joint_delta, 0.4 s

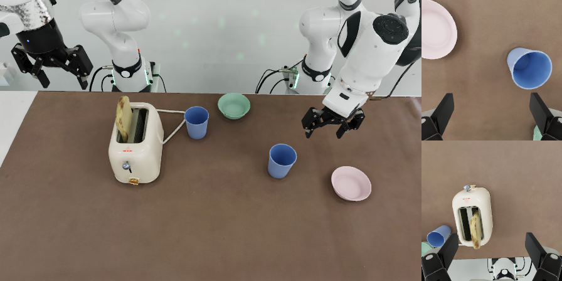R joints 5 -4 -4 -91 1 88 7, 531 -378 386, 4 3 -100, -8 -100 -3, 88. L joints 1 -5 -18 -117 -6 114 -14, 520 265 197, 1 -8 -100, 6 -99 8, 88. Camera 1039 -49 884, -59 0 -81, -1 100 1

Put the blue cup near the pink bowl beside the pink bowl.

L482532478463495575455500
